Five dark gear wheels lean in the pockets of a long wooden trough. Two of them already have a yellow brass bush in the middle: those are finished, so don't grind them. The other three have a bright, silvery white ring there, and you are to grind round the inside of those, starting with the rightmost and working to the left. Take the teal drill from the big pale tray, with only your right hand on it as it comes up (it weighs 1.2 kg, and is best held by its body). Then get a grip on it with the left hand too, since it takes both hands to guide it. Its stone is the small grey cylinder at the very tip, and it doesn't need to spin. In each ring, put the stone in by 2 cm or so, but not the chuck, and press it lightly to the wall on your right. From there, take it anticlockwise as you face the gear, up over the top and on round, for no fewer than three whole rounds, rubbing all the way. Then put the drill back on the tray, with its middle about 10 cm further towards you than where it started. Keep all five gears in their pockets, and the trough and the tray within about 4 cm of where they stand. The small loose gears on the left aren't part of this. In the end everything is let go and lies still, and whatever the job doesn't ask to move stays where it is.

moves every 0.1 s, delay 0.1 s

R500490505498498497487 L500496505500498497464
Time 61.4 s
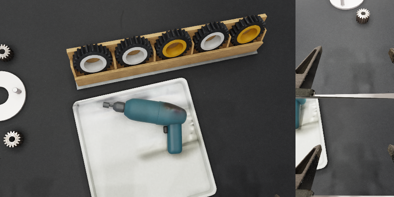C578 R585650213498548588600500502098 L422649208500547588600506497097

R501480510496497494487 L500492509500497494465
R500471518494495493493 L500491513500496491478
R499471521492494492500 L501489516500495490495
R497471523491494492500 L502490517499495490500
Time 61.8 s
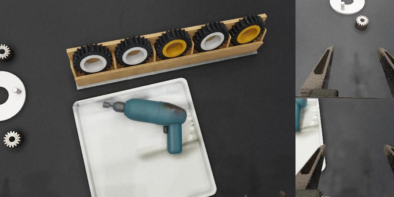C578 R585642218498551586599493507085 L422646212500545589600495502063

R499482515494497495500 L500494511499497494500
R498485518494495496500 L501495512499498493500
R494483523492491495500 L505492515500499489500
R493479528493491495500 L505492517499498489500
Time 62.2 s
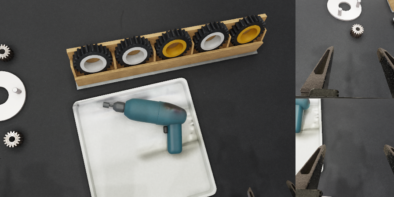C578 R583632226494559581597485518085 L423642218502544590598480508062

R492484529492490495500 L508493518499499488500
R488487531490487495500 L509493520499499487500
R490491526492489497500 L505496516498499491500
R489496527492489498500 L508497516497501490500
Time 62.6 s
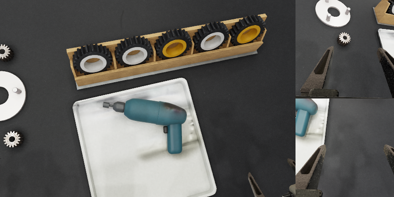C578 R578625236486566574592481535085 L426639224509544589593464508062

R488499529491487497500 L513496519498502486500
R492499524494491497500 L509497514499502490500
R486504523493489499500 L511500513497502490500
R481506526492485498500 L513498517497501487500
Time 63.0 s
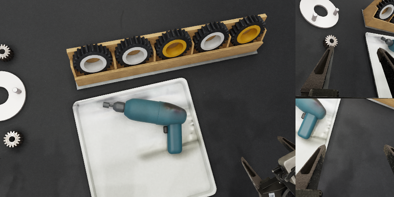C578 R573624244477573565585482550085 L429637230516543589586449509062

R486505522494489499500 L514498513498504490500
R484511520493489500500 L514501512497503491500
R479513521493486499500 L516499514496502487500
R483510519495489500500 L516499510497504490500
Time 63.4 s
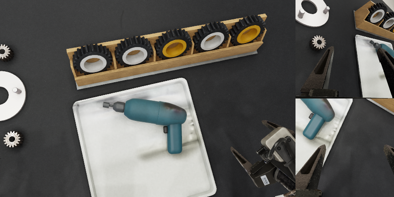C578 R567626251468576556576484563085 L435636235526541587577437507062

R482516516493489500500 L513501511497503492500
R478518518493486500500 L518500513496504488500
R481514515494489501500 L515501510497503491500
R481520514493489500500 L515502509497503492500
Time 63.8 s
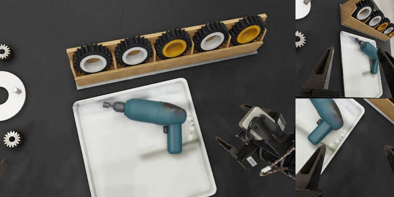C578 R559631259459580544563491577085 L441636240537540584566425506062

R476522514494486501500 L520501510496504489500
R479519512495489501500 L517502509496504491500
R479524510493489500500 L518503508495504491500
R475526509493486501500 L520503508495503489500
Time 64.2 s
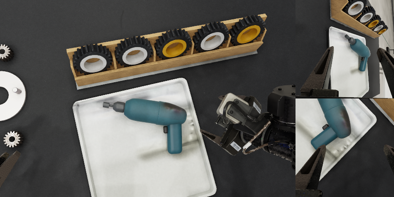C578 R551637263451581532550496587085 L448635243546537581554416508062

R477524509494488501500 L519502508496504491500
R478528506494489501500 L519504507495504492500
R476529505494488502500 L520503507495503490500
R477529505494488501500 L520503506495503490500
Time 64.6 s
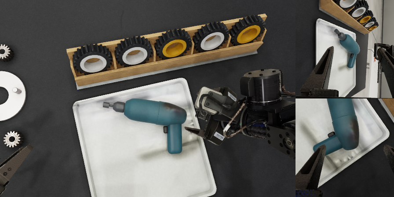C578 R543644265446582519536502593085 L454636245553535577543410510062

R486521503496493500500 L512504504496502495500
R488518501496494500500 L509503503497502497500
R488516500497494501500 L510502503498502496500
R488515500497494501500 L510502503498502496500
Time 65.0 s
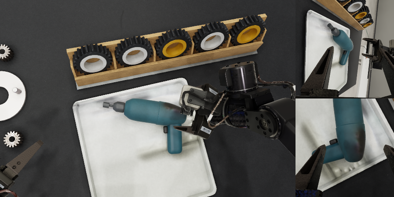C578 R537652266443581509525508596085 L460636247559533574535407513062

R490515499497495500500 L509503502497501496500
R491512500498496500500 L507501502498501497500
R493510500499496500500 L506500502499501498500
R494508500499496500500 L504500503499501498500
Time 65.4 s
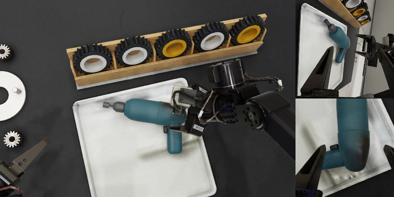C578 R534657266442581504520510597085 L462637248561533572531406516062

R494507500499497500500 L505500502
R493507500499497500500 L504501502499500498500
R493508499499497501500 L504500502
R496505499 L503501501
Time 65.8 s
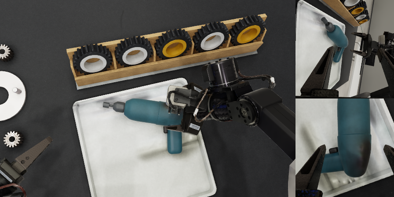C578 R532659266441581501517511598085 L464637248563532571529406517062

R498503499
hold
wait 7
R496507502
R492515504
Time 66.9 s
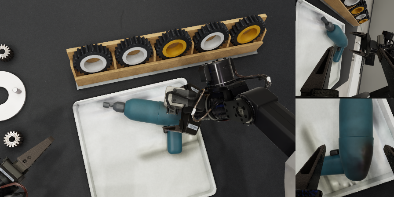C578 R531660266441581500516512598085 L464637248563532571529406517062

R488523504
R486527501
R490520499
R492517498
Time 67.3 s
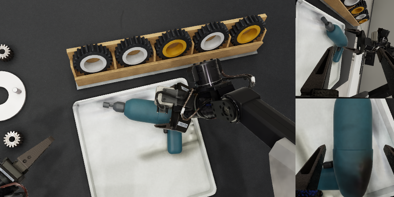C578 R526668267441580500515511598085 L464637248563532571529406517062

R492515500
R491515499
R493514499
R495511499
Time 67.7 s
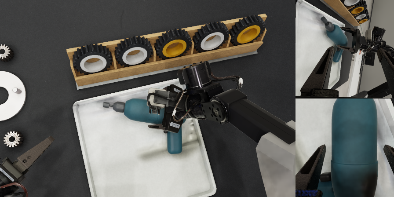C578 R522672268441580500515511598085 L464637248563532571529406517062

R496509499
R496508499
R496508499
R496507499
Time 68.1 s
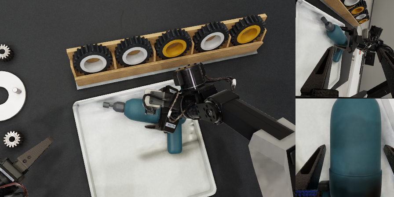C578 R521675268441580500515511598085 L464637248563532571529406517062

R497507499
R499505499499500499460
R500503499499500499460
R500501500499500499460
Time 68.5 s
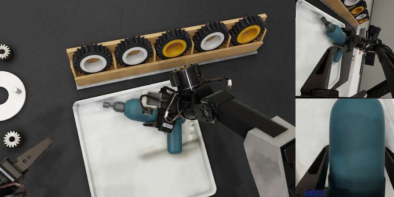C578 R520677267441581499515512598066 L464637248563532571529406517062

R500500500500500500460
R500500500500501500460
R500500500500501500460
hold
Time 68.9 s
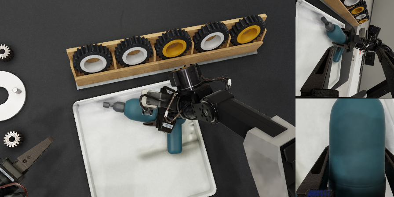C578 R520677267441581499515512598066 L464637248563532571529406517062

hold
hold
hold
R497493502 L503500500
R494486503 L506500499
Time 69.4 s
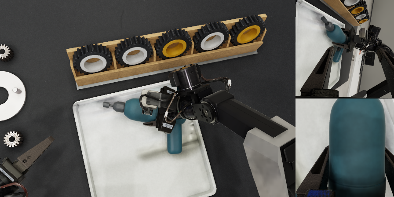C578 R520677267442581499515512598066 L465637248562532571529406517062

R497475505499502500490 L518500495
R500464508500503502490 L529500493
R508458505501510503490 L537501490499503498500
R514453505503517504490 L538503491499503499500
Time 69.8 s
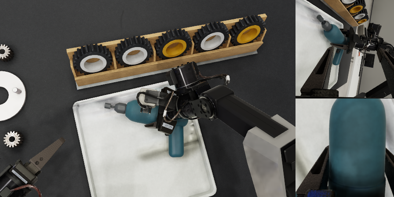C578 R521675266446584495521519596066 L472637247562531572528405517062

R520453501503519503490 L534505492
R520455500503519503490 L532505493
R518459501503519504490 L530504494
R518462502503519504490 L529503495
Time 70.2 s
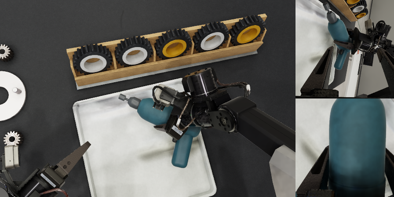C578 R529668263449586504546523586066 L484637245562531572527405517062

R519464503503519503490 L528503495
R518465504503519503490 L527503496
R517466506503519503490 L527503496
R517467507504519503490 L528503497500499500500
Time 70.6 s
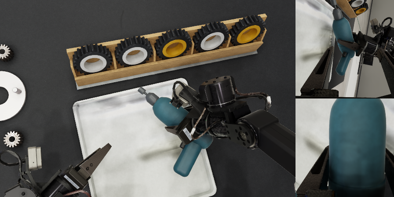C578 R539663261455588514571526566066 L495637244563531571527405517062

R518468509503519503490 L528503498499497499500
R518469510503519503490 L529505497499497498500
R519470514503519502490 L530505497499495497500
R518471515503519502490 L531505498499494497500
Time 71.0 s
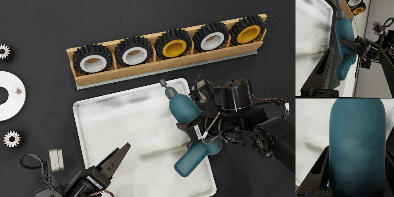C578 R547659262463591520587526543066 L505637245558529576523404519062

R519472518503519502490 L534505498499492497500
R519471522504519502490 L535505499498490496500
R521472525504519501490 L539506499498489494500
R521474527504518501490 L540507500499488494500
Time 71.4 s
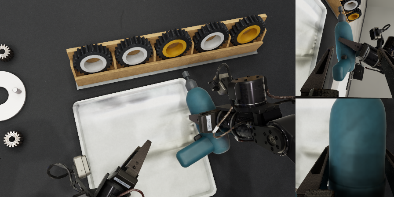C578 R555657265470593524595525519066 L516636246549526583514404522062

R512479521504511502490 L528508499499493497500
R510482521504509502490 L529508499499493497500
R511483522503510502490 L530504504499489495500
R513482525504511501490 L535504503499490494500
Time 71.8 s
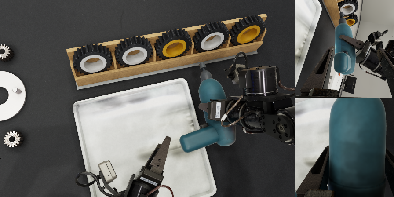C578 R561655270476594525597524501066 L527637247538524589504403524062

R507482520506506501490 L523507500499495498500
R502483516506502502490 L518506501499498500500
R501484514506502502490 L517504503499498500500
R501483516507502502490 L517501504500498498500
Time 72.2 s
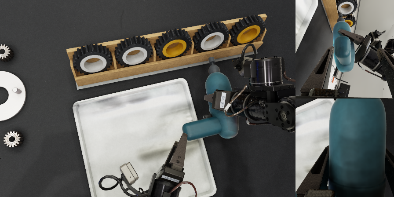C578 R564656275479595525597523493066 L536637249531523592497403525062

R501482515507502502490 L515503502500498499500
R501481514506502502490 L513504501
R501481513506501502490 L511503501500499500500
R500482513507501502490 L509502501
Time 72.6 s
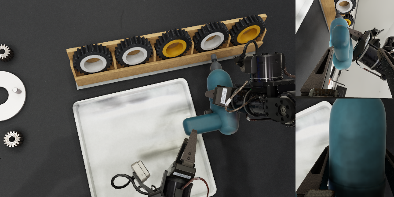C578 R566656277481595525597522490066 L541637250529522593494403525062

R500482512507501502490 L508502501499499500500
R500481512507501502490 L508502501
R500480512507501502490 L508501501
R499480511507501502490 L505502501
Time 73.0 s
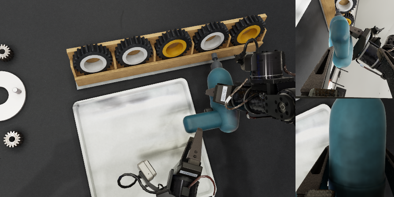C578 R566657278481595525597522489066 L544638251528523593494404526062

R498480509507501503490 L502502500
R498480509507500502490
R499480509507500502490
R499480509507500502490
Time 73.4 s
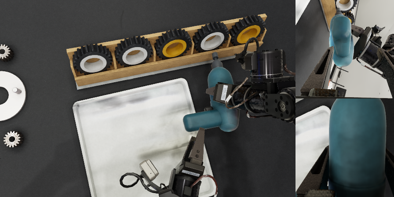C578 R566656279481595526597523489066 L545638251528523593494404526062

R499482507506500502490
R499487505504500501490
R499493503
R500498501
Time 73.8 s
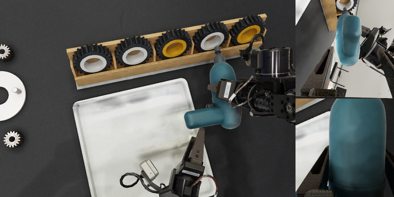C578 R566652281479593530596525490066 L545638251528523593494404526062

hold
hold
hold
L503504508501499498500
L507508516502500497500
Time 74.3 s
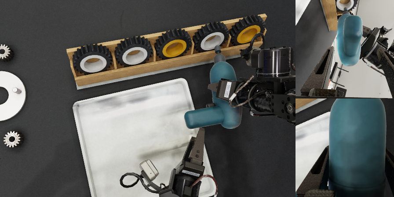C578 R566652280479593530596525490066 L546638251529523593493404526062

L505509513
L503510514
L505506513
L505504513
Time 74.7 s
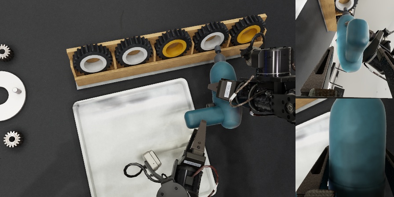C578 R566652281479593530596525490066 L548640256530521593492403524062

L503505513
L503504510
L502503508
L502503507
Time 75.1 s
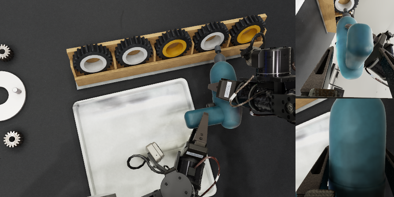C578 R566652281479593530596525490066 L549642260530521593492403524062

L502503508
L502503508
L501502507
L500502504500500499460
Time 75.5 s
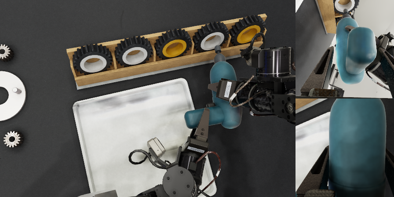C578 R566652281479593530596525490066 L550642263529521593492403524062

L500501502500500499460
L500501501500500500460
L500502500500500501470
L499502500500500501470
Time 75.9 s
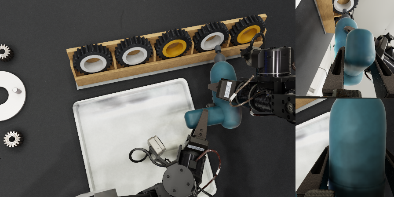C578 R566652281479593530596525490066 L550642263530520593490403524031

L500502500500500501470
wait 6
R497501505 L497503505
R495503510 L495505511
R493505516 L493506517
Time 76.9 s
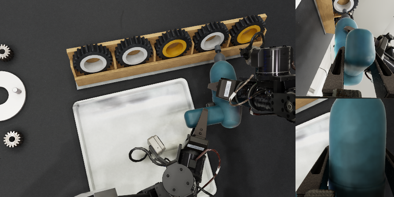C578 R565652282480593531596524490066 L549642265530520593490403524031

R492507519 L493507520
R495505513 L495505513
R498505510 L498505511
R501505510 L501505510
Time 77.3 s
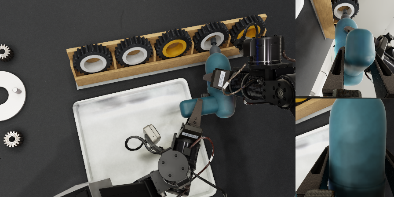C578 R564655287480593530596525489066 L548645270530520593491403524031

R501503509 L501504508
R504502505 L505503505
R507500503 L508501503
R508499503 L509501503
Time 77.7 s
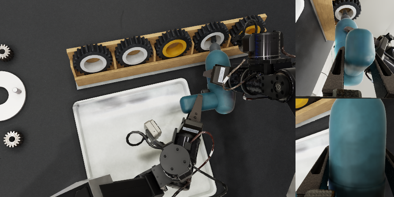C578 R565656290480593530596525489066 L549646273530521593492403524030

R505499502 L506501501
R504499501 L506501501
R506499501 L507500501
R508499501 L508500502
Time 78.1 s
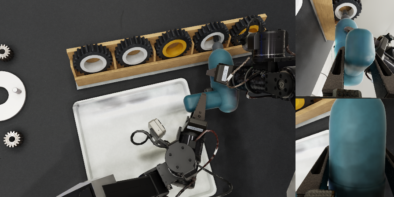C578 R567656291479593530596525490066 L551646273529521593491403524030

R506499501 L507501501
R504499500 L504501501
R503499499 L503502501
R502499499 L502501501
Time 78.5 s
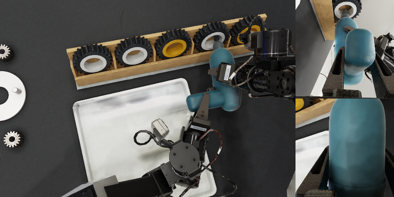C578 R568656291479593531596525491066 L552646274528521594491403524030

R503499499 L502502501
R503499499 L502502500
R502499499 L502502501
R502499499 L502501501
R502499499 L502501501
R500493501 L500495503
R499486504 L499488506
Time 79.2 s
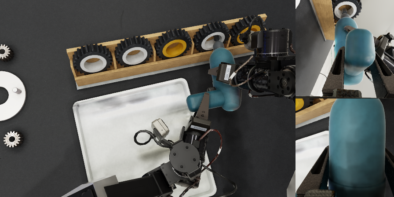C578 R568656291479593530596525491066 L552645274528521594491403524030

R491481505 L491483506
R483478506 L484481506
R477484503503499501490 L477486504
R473493501504498501490 L474494501
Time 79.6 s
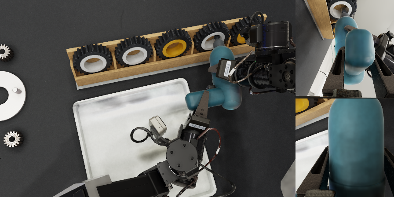C578 R565651291481594528596523487066 L549641274531521593492403524030

R475504496503497501490 L476505496
R480511492503497501490 L481511492
R489516491503497501490 L490517491
R495518492503497501490 L497520491
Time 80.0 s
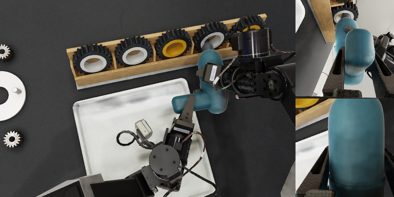C578 R559655289481594529596524486066 L543645272531521593493403524030

R504517495502497500490 L506518494
R511518495501496500490 L513518496
R516512499500496500490 L519511499
R519504501499497500490 L522503502
